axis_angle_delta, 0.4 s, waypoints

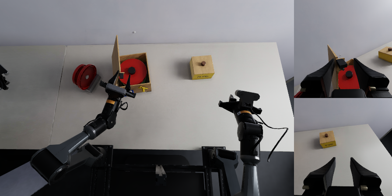R 244 -351 253, 74 -16 -65, -21 -98 1, 36. L 341 152 292, 96 -27 -4, -27 -92 -30, 49. Camera -1 1 1031, 30 5 -95, 1 -100 -5

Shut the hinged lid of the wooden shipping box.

right position: -0.1 0.0 0.0; rotation: 0.15 0.32 0.94 0.2; gripper: 3.7
left position: 1.1 -5.0 -2.0; rotation: 0.98 -0.01 -0.22 16.2; gripper: 4.9
